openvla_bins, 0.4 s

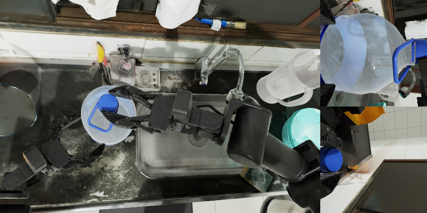R -123 -8 556, -97 -22 13, 25 -92 29, 46. L -197 66 693, 69 -52 50, 63 77 -8, 102. Camera 865, 19 -25 -95

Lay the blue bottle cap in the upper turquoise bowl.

128 127 127 139 113 73 0 128 128 128 128 128 128 240
